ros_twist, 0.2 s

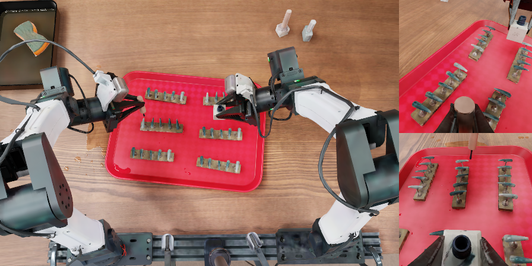R 319 -29 95, -1 89 -47, 99 -5 -11, 27. L 340 178 107, 31 -86 -41, -90 -40 16, 13. Camera 20 34 891, 29 -1 -96, -3 -100 0

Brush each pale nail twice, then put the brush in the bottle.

right_twist: {linear: {x: -0.017, y: -0.103, z: 0.000}, angular: {x: -0.03, y: -0.03, z: -0.09}}
right_gripper: {position: 0.000}
left_twist: {linear: {x: 0.008, y: -0.023, z: 0.123}, angular: {x: 0.01, y: -0.07, z: -0.17}}
left_gripper: {position: 0.000}
